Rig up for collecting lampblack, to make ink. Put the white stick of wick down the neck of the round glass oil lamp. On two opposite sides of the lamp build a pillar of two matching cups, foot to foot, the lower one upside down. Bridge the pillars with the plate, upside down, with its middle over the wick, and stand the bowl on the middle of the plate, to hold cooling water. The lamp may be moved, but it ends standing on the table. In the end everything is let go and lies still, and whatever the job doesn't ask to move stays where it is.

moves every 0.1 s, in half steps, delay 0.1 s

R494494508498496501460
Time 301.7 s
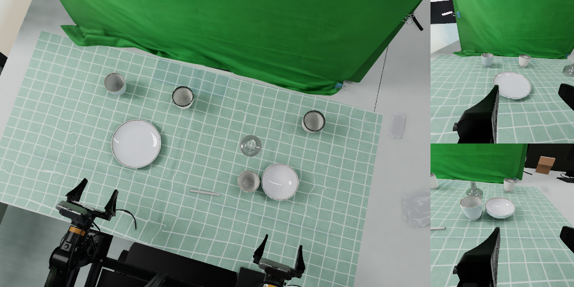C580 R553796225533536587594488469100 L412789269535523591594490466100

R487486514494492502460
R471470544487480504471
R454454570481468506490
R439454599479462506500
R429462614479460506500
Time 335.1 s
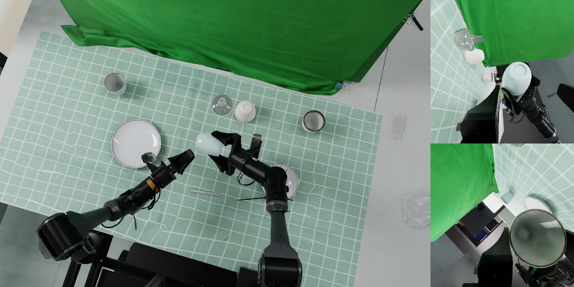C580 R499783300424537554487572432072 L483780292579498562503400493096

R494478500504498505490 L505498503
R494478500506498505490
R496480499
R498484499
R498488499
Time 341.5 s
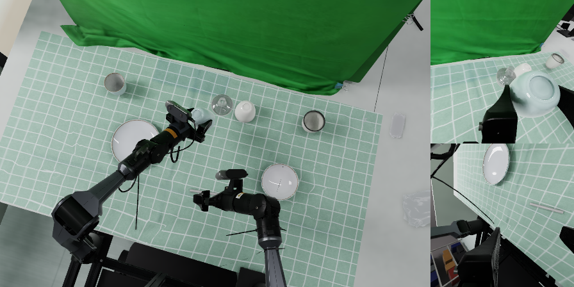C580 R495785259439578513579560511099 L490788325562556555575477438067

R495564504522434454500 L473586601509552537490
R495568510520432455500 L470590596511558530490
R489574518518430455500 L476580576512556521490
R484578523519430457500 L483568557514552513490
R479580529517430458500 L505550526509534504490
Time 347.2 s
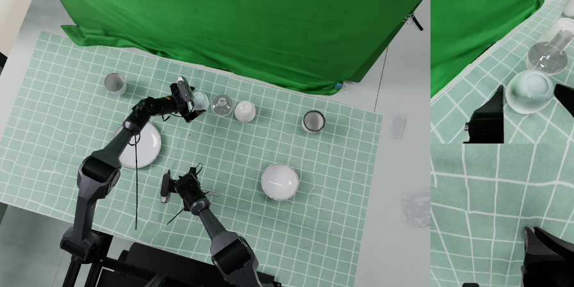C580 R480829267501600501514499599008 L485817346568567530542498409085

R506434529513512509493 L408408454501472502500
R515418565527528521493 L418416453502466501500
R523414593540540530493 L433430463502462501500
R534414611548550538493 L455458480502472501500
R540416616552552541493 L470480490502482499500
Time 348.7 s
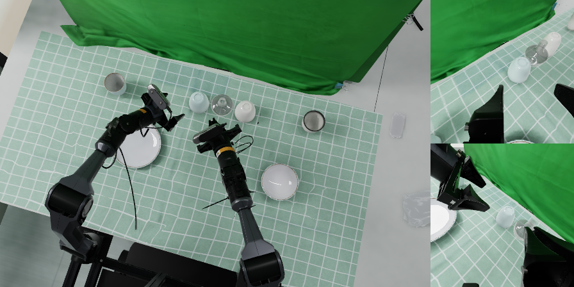C580 R499786322477548585589475538008 L467798336558567545562499421085

R539412605562524555493
R543420592561520553493
R537452562547514540493
R532480539534510530493
R522492519520506517493
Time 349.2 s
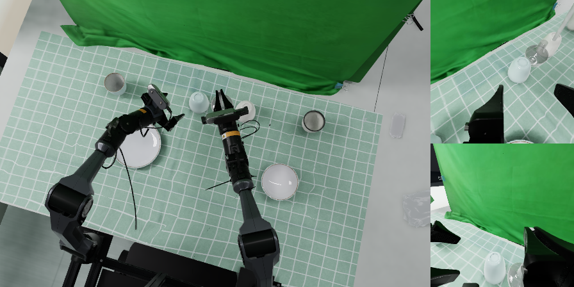C580 R504776341480508598598495520008 L467798336558567545562499421085

R517492510511504509493
R514486506508504506493
R514484504507504504493
R516484504507504504493
R514484504505504503493
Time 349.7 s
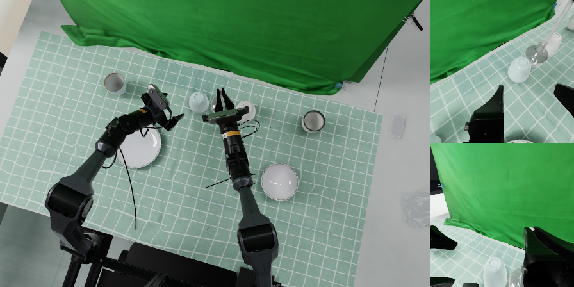C580 R505777342481503598598499519008 L467798336558567545562499421085

R514484504505504503493
R514486504505504503493
R513486502
R509488504
R505492503
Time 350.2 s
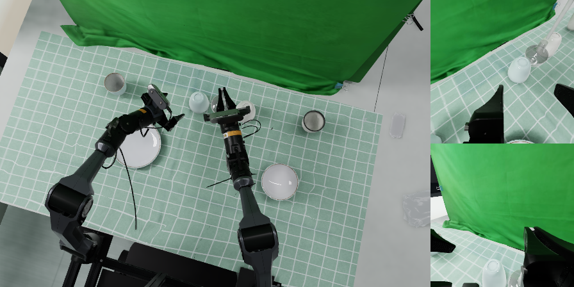C580 R506776342482501598598500518008 L467798336558567545562499421085

R501494502
hold
hold
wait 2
R499510498
R499518498
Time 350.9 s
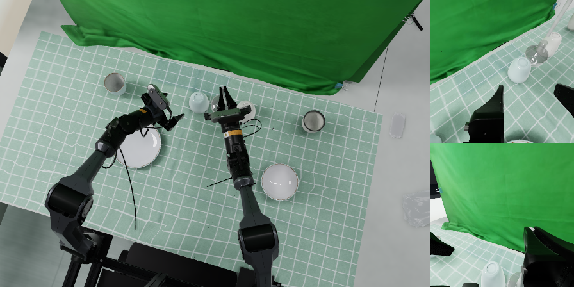C580 R507775343483500598598500517008 L467798336558567545562499421085

R499520498
R499524496
R499528496
R499526496
R499528496
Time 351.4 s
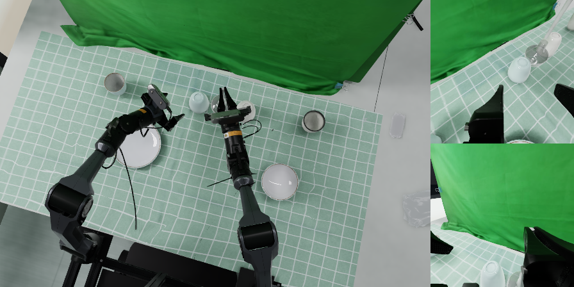C580 R507777343483499599599500517008 L467798336558567545562499421085

R497528497
R499522496
R497518497
R497512497
R497512497
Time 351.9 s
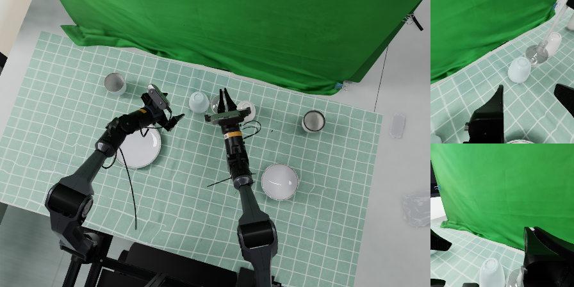C580 R507780343483499599599500517008 L467798336558567545562499421085

R497512497
R497512497
R497510497
R498506499
hold
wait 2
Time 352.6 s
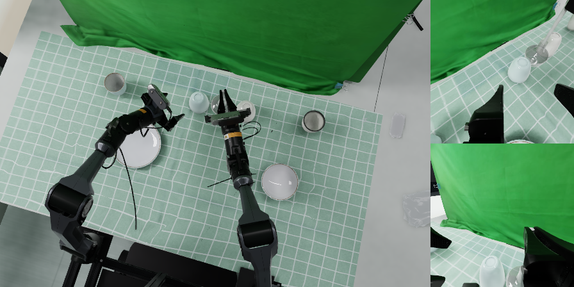C580 R507781342483500599599500517008 L467798336558567545562499421085

R498516501 L488500503501496502514
R498530501 L476502509499492502514
R498546501 L436506523495476504507
R498554501 L402510535491464505500
R498554501 L369514544490452507500
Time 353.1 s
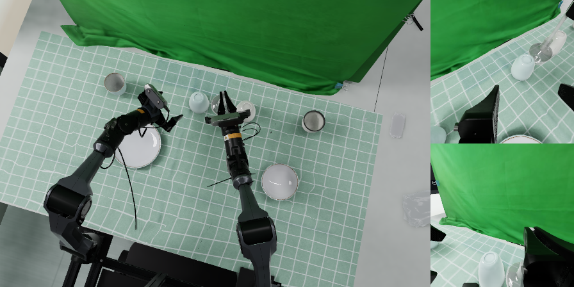C580 R507785342483500599599500517008 L464799336556569547565499424099

R499552502 L356514548490448507500
R499542502 L351516547492446507500
R498536501 L351516547493446504500
R498526501 L353516545495446504500
R498520501 L355516544497446503500
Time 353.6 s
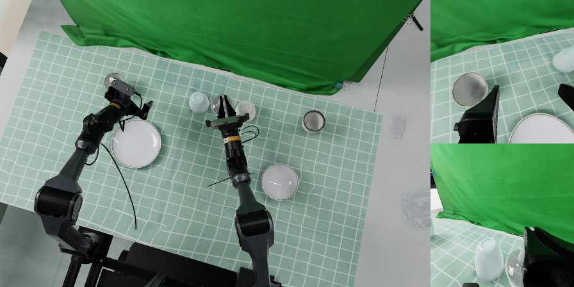C580 R508797343483501599599499517008 L436802345533575558587499451099

R498516501 L379516535499456502500
R498514501 L402516528501466502500
R498506501 L439512520500478500500
L462510513500486500500
R498496501 L480508510500492500500
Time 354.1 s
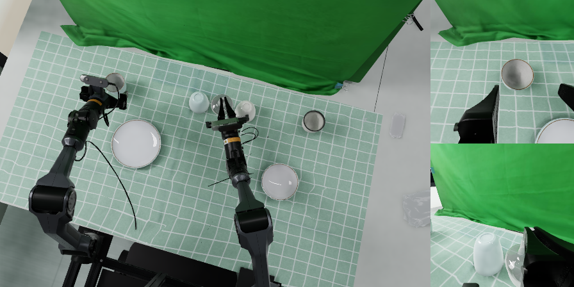C580 R508801343484501599599499516008 L412803351514576564598500479099

R498496501 L490506507
R498496501 L493504506
R498496501 L494504508
R498496501 L495504506
L495504506
